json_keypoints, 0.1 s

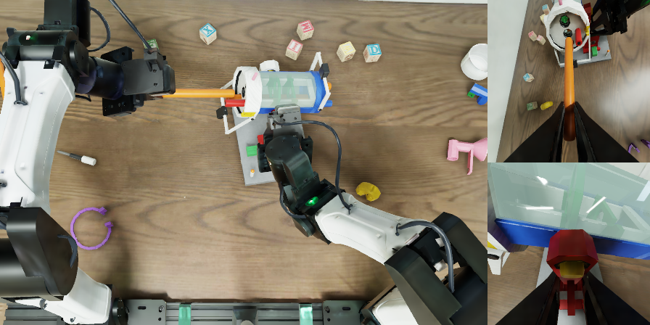R 367 -59 100, 86 13 -49, 16 -99 2, 27. L 384 166 209, 24 -56 -79, -97 -8 -24, 15. Camera 40 33 856, 32 -3 -95, 0 -100 4
{"right": {"points": [263.9, -74.6, 159.4, 363.6, -36.3, 99.9, 370.9, -82.3, 100.7]}, "left": {"points": [354.2, 233.5, 303.7, 366.6, 164.7, 204.6, 400.5, 167.5, 213.1]}}

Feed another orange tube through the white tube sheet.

{"right": {"points": [264.0, -74.8, 159.4, 365.7, -49.7, 100.1, 368.8, -69.4, 100.5]}, "left": {"points": [355.3, 225.3, 303.5, 375.5, 157.1, 206.3, 394.8, 158.8, 211.2]}}
